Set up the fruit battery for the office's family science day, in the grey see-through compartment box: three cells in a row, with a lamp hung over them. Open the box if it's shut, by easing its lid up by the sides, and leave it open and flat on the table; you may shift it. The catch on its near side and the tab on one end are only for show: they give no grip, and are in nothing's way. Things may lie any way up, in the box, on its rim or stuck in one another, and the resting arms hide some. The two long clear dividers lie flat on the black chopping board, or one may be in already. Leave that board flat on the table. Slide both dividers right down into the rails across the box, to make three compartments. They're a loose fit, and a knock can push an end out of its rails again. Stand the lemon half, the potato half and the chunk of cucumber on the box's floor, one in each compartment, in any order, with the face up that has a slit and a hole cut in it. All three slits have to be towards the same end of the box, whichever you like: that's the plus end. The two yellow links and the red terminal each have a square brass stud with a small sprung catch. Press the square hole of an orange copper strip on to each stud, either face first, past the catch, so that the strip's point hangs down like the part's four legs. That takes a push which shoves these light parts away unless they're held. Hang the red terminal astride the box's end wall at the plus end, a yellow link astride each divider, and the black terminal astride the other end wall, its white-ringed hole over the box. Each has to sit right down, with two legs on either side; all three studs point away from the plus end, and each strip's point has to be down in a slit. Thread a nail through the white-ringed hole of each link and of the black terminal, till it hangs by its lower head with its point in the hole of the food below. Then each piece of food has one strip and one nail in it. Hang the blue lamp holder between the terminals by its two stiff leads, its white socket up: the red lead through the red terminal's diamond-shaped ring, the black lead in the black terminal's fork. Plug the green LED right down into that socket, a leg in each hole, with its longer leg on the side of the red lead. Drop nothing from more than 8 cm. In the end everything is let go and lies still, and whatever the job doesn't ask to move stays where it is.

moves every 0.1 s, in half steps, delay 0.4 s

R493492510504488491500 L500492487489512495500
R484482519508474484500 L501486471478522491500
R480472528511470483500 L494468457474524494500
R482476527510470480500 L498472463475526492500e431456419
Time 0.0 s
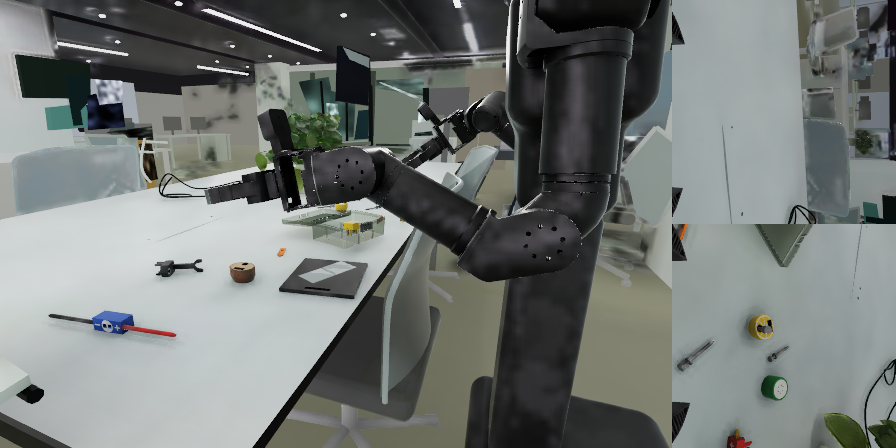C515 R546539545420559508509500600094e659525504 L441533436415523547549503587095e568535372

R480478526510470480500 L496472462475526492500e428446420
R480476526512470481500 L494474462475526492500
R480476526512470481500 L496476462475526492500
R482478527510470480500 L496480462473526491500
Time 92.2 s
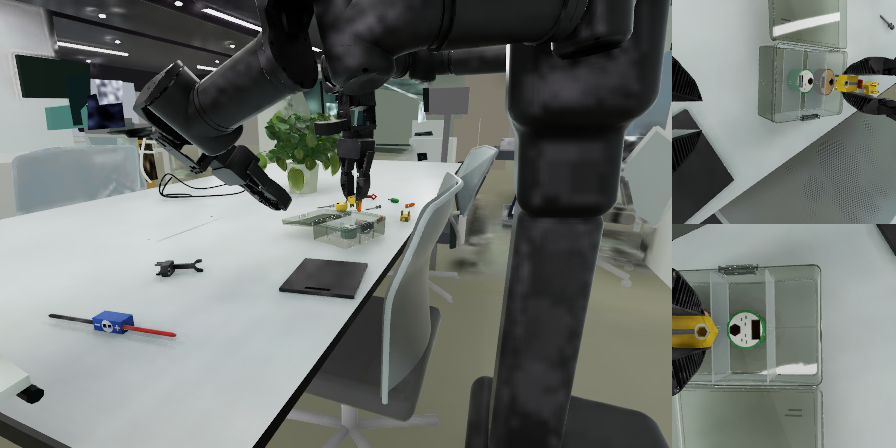C515 R512547484500600501427500568024e560460528 L475540435562568539566482427022e507475371

hold
hold
hold
hold
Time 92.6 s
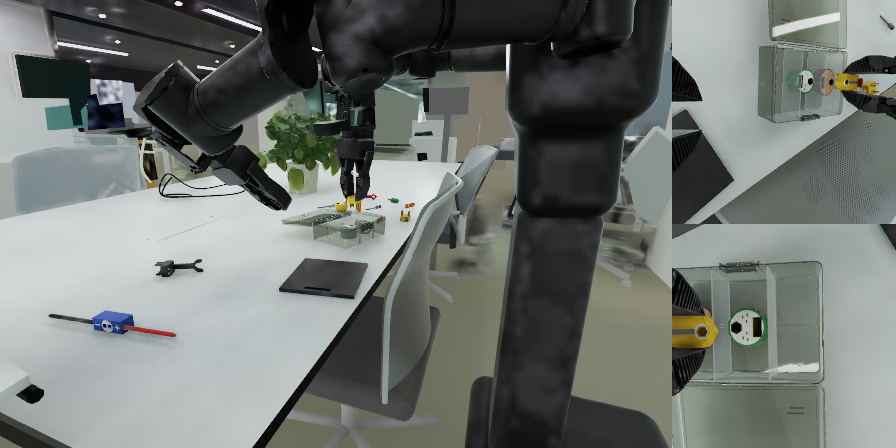C515 R512547484500600501427500568024e560458528 L475540435562568539566483427022e507475371

R501506498
R504510497501498498490
R505512498
R504514500e497474492
R502514501e497466492
R500510509
R500512504
R499514502
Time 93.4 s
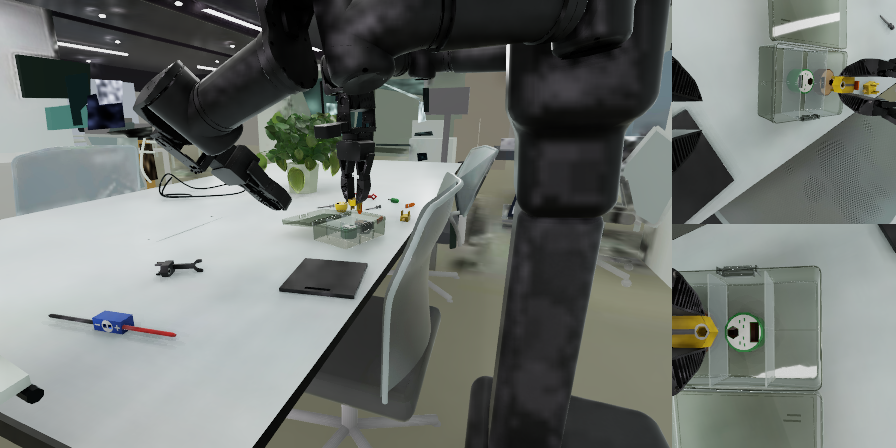C515 R513549483501600500427501568024e559458527 L475540435562568539566483427022e507475371

R499514502e497486492
R501514503e497482492
R499512506
R501512503
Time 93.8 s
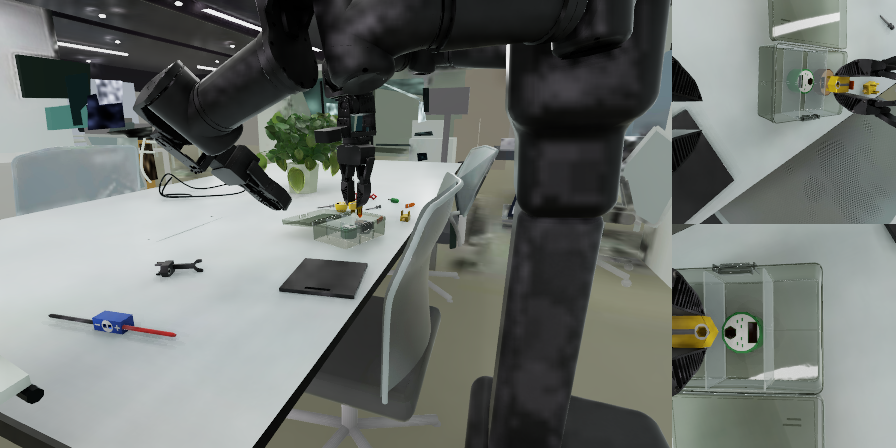C515 R513551483501600501426500568024e559454526 L475540435562568539566483427022e507475371

R500512500
R499514502
R499516502
R499514502
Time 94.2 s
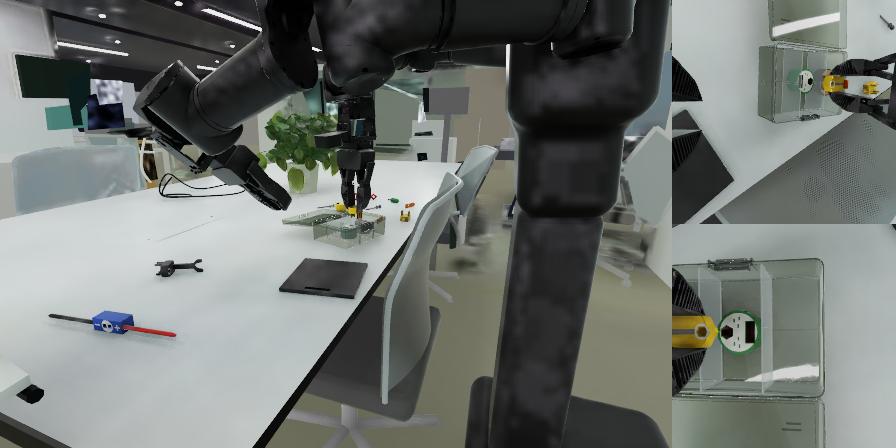C515 R513553483501600501426500568024e559453525 L475540435562568539566483427022e507475371

R502512501e498496495
R500506500e498494495
hold
hold
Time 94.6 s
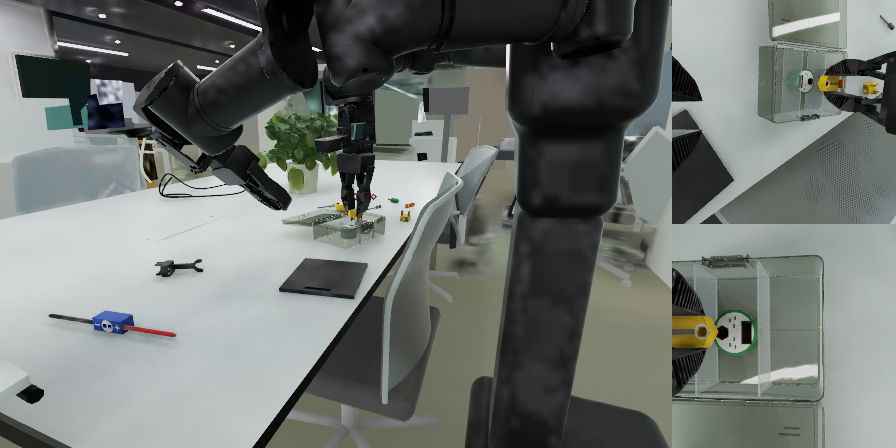C515 R513556483501600501426500568024e558454525 L475540435562568539566483427022e507475371

hold
R499502502502498501514
R499502502502500501509
R501500503500500500507
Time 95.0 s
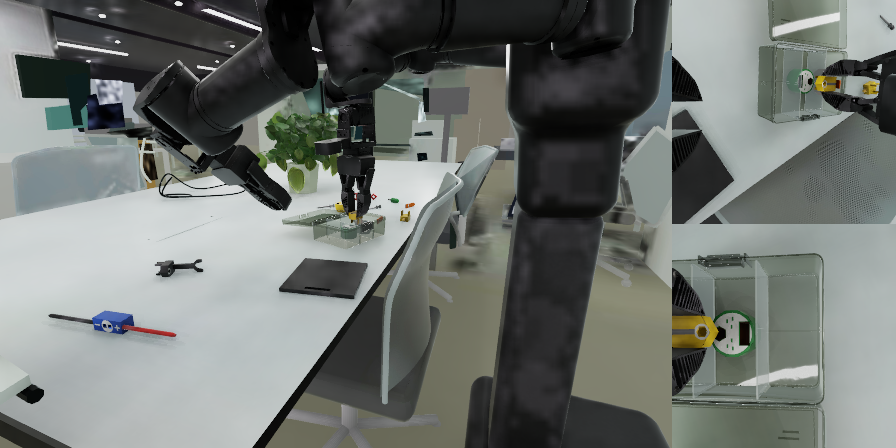C515 R513557483501600501426500568024e558453524 L475540435562568539566483427022e507475371

hold
hold
hold
hold
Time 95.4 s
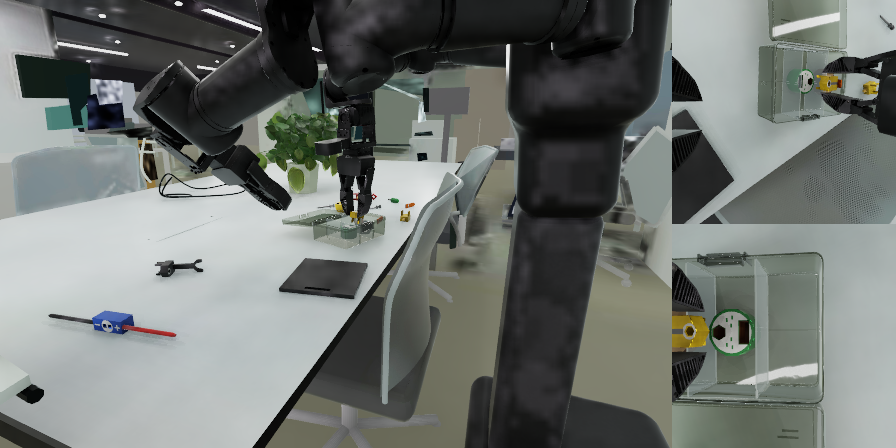C515 R513557483501600501426500567031e558453524 L475540435562568539566483427022e507475371

R500476500
R500450500
R495460497
R496486498
hold
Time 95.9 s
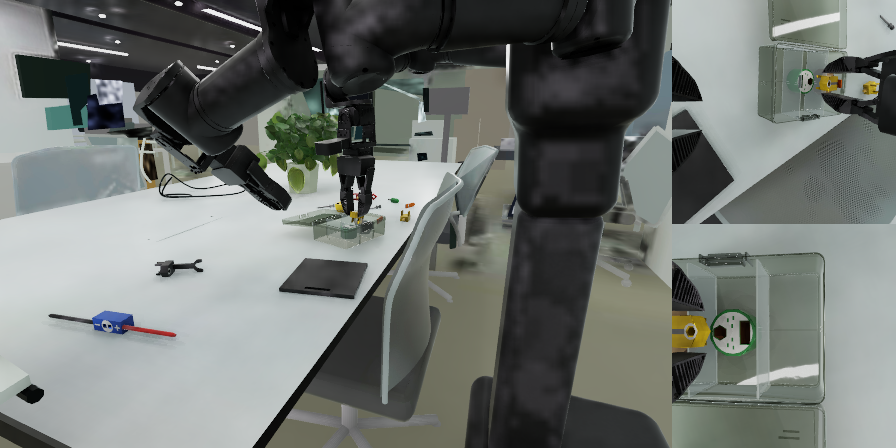C515 R513556483501600501426500567032e558453524 L475540435562568539566483427022e507475371

hold
R511494528496504504496
R520486554490506511500
R520482563488506514500
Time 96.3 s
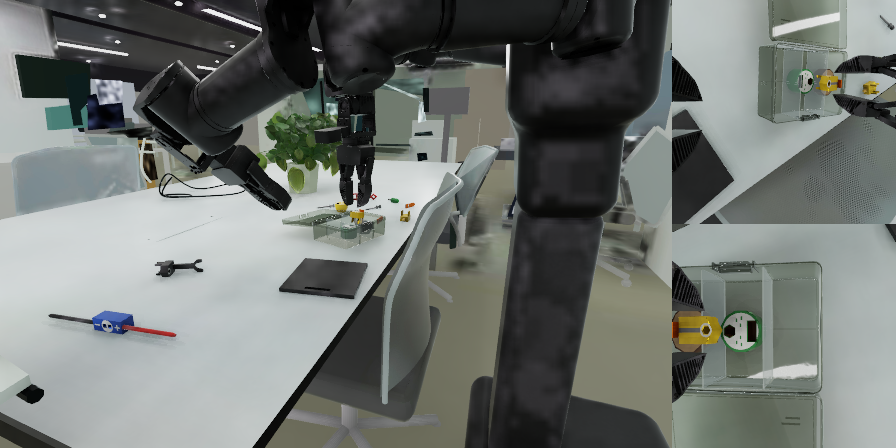C515 R512551483500600501426499567032e560449526 L475540435562568539566483427022e507475371

R521484557488506514500
R524490559488508514500
R524494561488506514500
R524496561488506514500
R525498562488508514500
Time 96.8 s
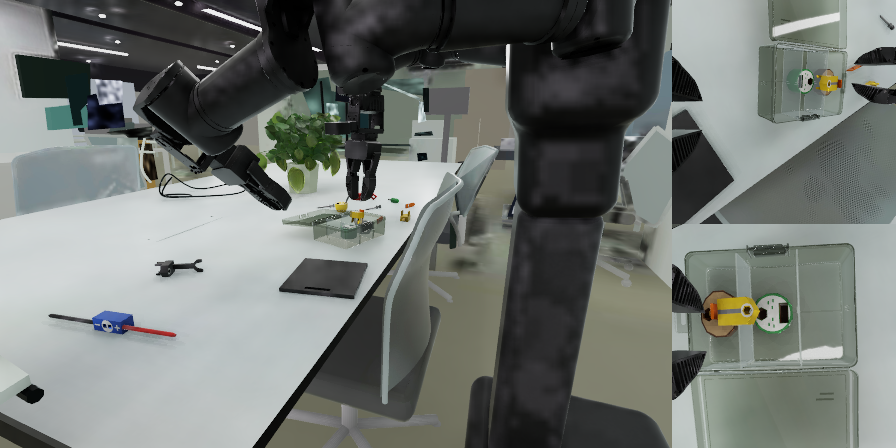C515 R516548494493600495429498570029e570449539 L475540435562568539566483427022e507475371

R526500560488508514500
R524504561488506514500e600532542
R524506563488506514500e603534535
R524506559487508513500
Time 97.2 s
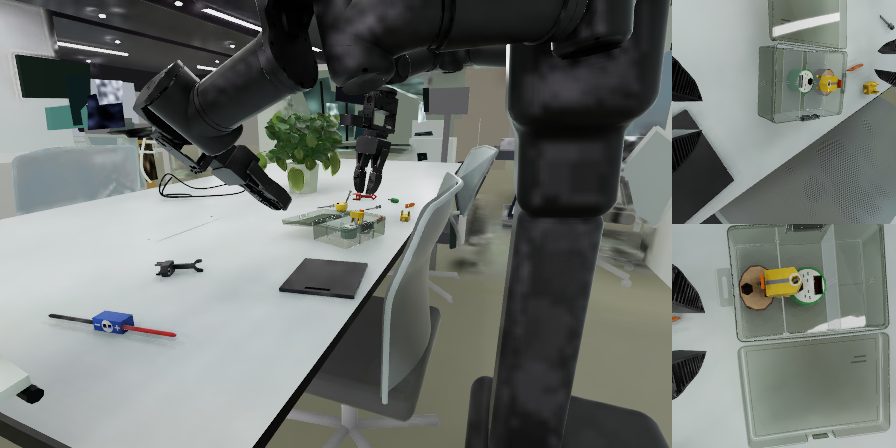C515 R520547507482598488433497574029e588451553 L475540435562568539566483427022e507475371

R524508559487508513500
R527514562488508514500
R528516561489508513500
R526518560488508512500
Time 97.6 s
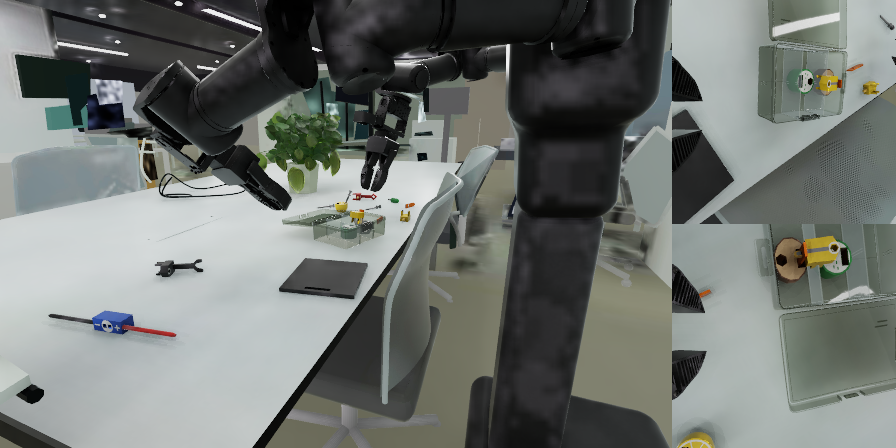C515 R525548521470594481437496578029e609456562 L475540435562568539566483427022e507475371

R524520565487508513500
R527524567489510513500
R526528564489510513500
R524532561489508513500
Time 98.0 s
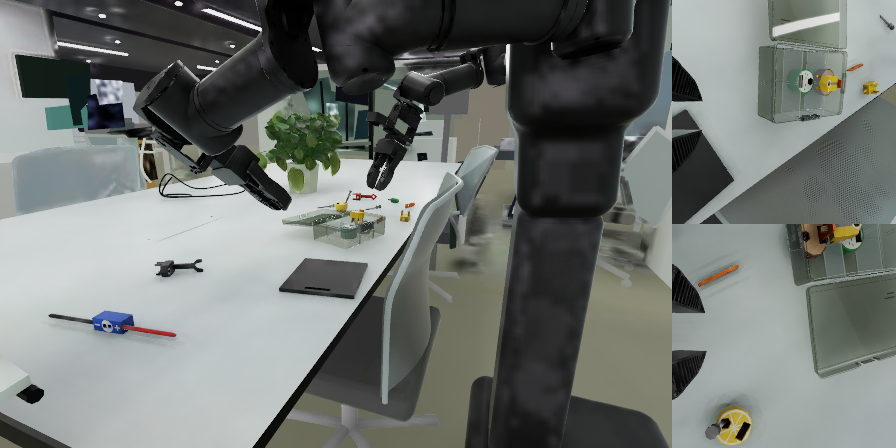C515 R529549533459588475441496581029e627460563 L475540435562568539566483427022e507475371

R524534559490508511500
R518524540493506505500
R514526529496506504500
R508524524495504506500
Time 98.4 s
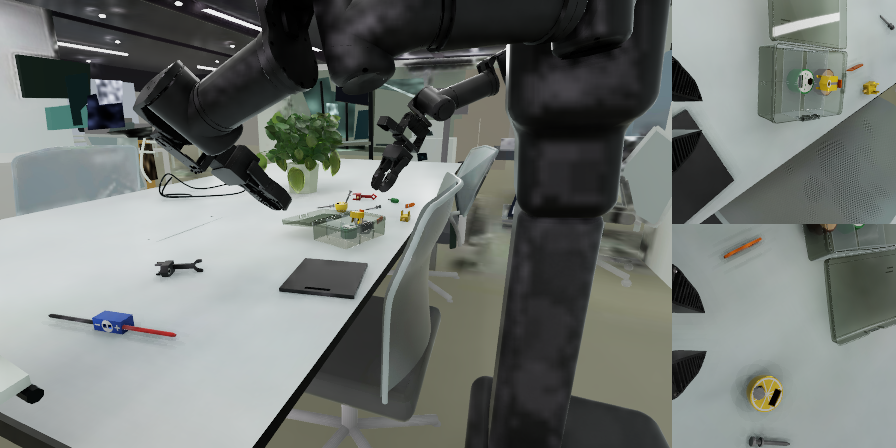C515 R533553546449580470446497584029e639463562 L475540435562568539566483427022e507475371

R513530524496504504500
R508524520496502503500
R506520514496502503500
R504514511
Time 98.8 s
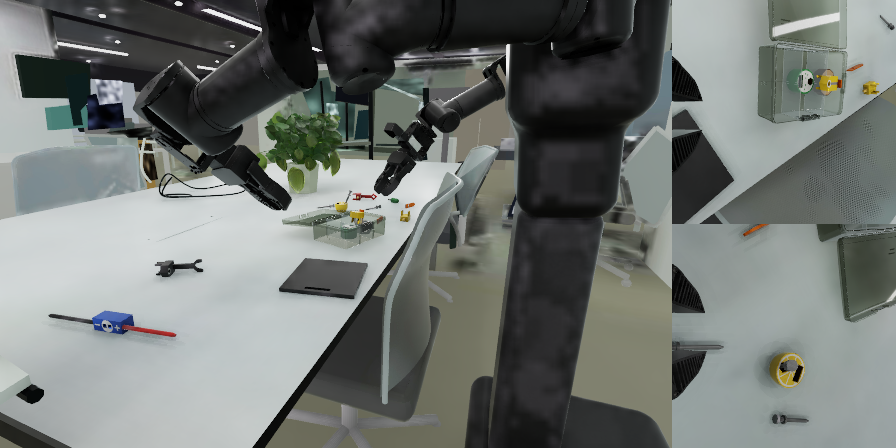C515 R536558553443575468449498586029e642465561 L475540435562568539566483427022e507475371

R505514509497502501500
R503510508
R505512509499502502500
R503512508
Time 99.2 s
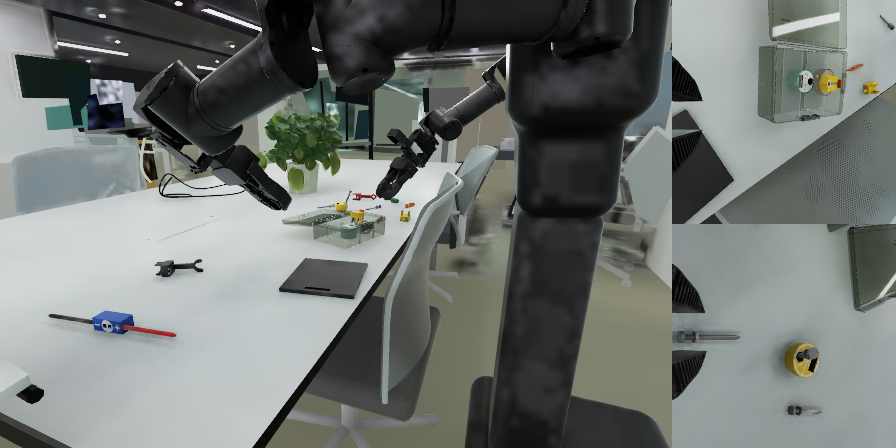C515 R537561557440573467451499587029e642466561 L475540435562568539566483427022e507475371

R505512507499502502500
R503506504
R502504501
hold
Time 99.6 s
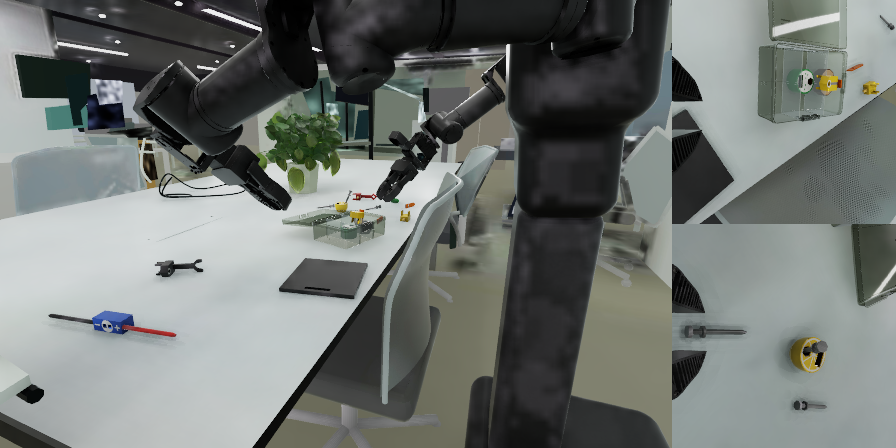C515 R538563558439572467452499587029e641466561 L475540435562568539566483427022e507475371

hold
R495508497
R490512493
R490514493
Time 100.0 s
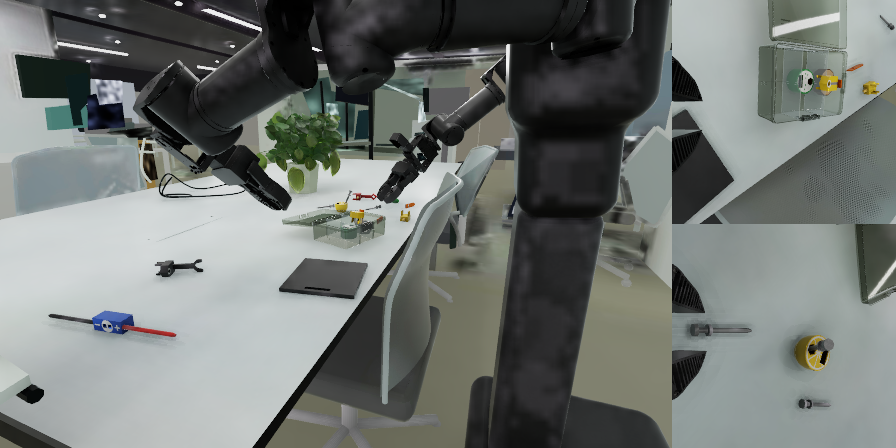C515 R538564559438571467452499588029e640467562 L475540435562568539566483427022e507475371

R495508497
R496508498
R493508496
R492510494
R494510495
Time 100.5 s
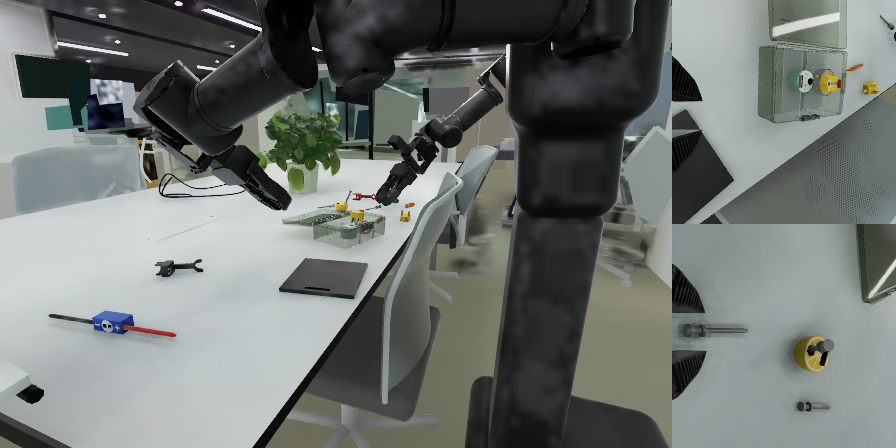C515 R537566558438571467452499588029e638467562 L475540435562568539566483427022e507475371

R496510496
R498506499498500499472
R500502500498500499472
R502502501501500498480
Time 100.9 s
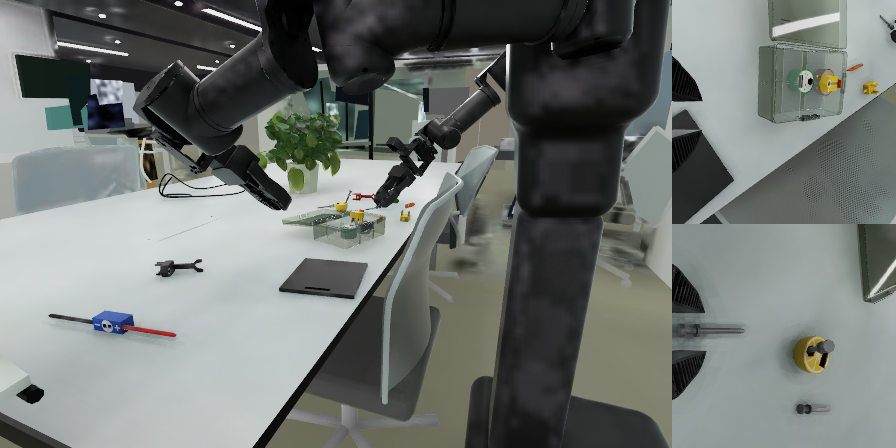C515 R535568557438571467452499588029e636468562 L475540435562568539566483427022e507475371

R502502501501500498491
R502502501500500500491
R502502501500500500491
hold
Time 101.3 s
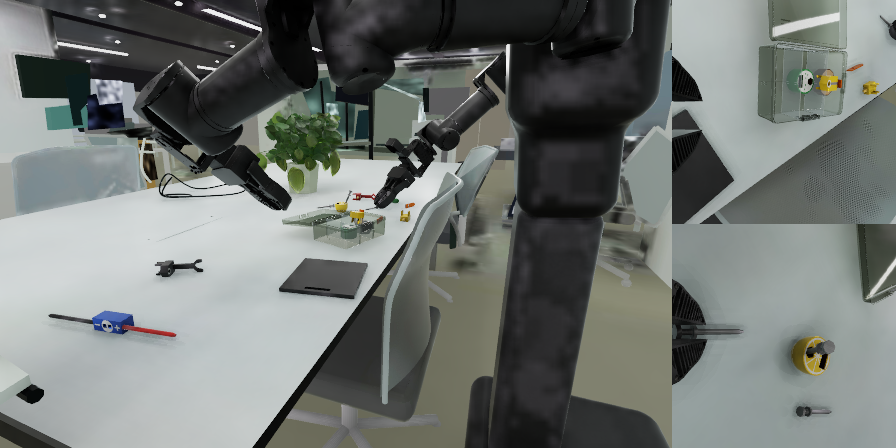C515 R534568557438571466452500588010e635468562 L475540435562568539566483427022e507475371

hold
hold
hold
R501478498508494502491 L480490495496508513500
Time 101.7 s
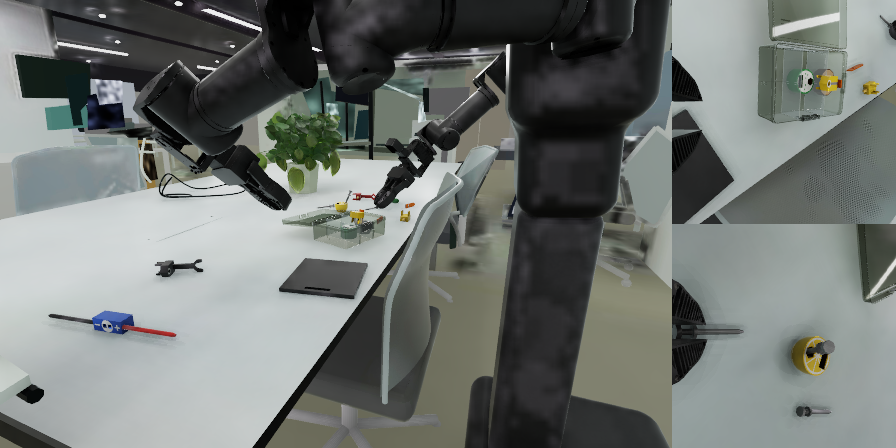C515 R534568557438571466452500588010e635468562 L475540435562568539566483427022e507475371

R501452494513486504491 L458480490491514527500
R491444487518478509491 L446478491491516531500
R485452486522474513491 L446488487491516531500
R488460483522472513491 L446498487491516531500
R491462482522472513491 L445500489490516533500
R488462479522472513491 L447504490490516533500
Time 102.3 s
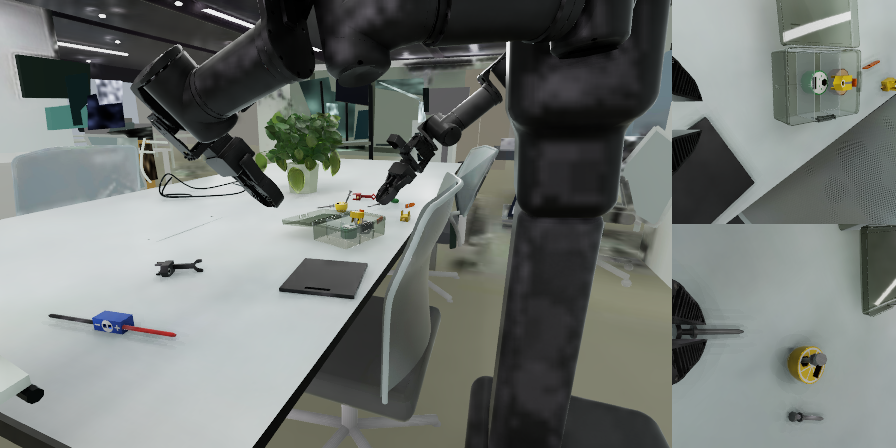C515 R536564556439572467446493584011e639467562 L469537434555577532562488423022e506472374

R489464477522472513491 L446504487491516531500
R489466477523472516491 L447510485491514531500
R490468475523472516491 L449512486491514531500
R489470472522474515491 L452514485489516530500
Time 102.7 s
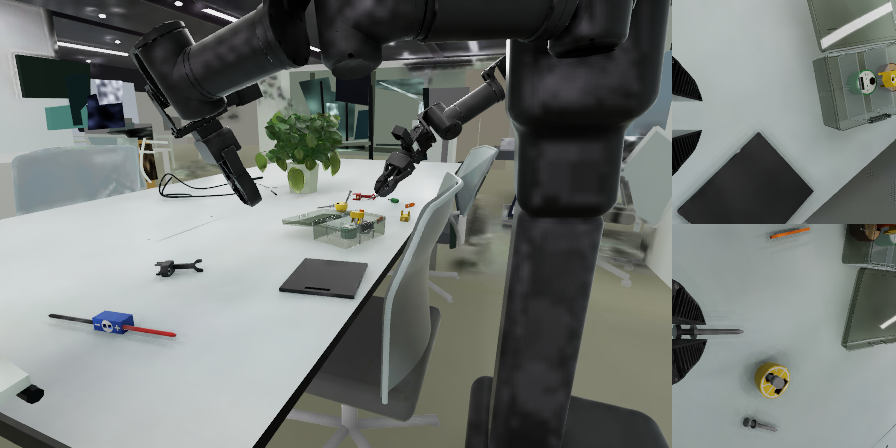C515 R534557553440573467432475568011e642466561 L458537432538590521554496416022e505469380

R487468471521472517491 L452518490489516530500
R487470471521472517491 L453522488489516532500
R488472474521472517491 L455524487489518532500
R488474470520472519491 L461528488489518530500
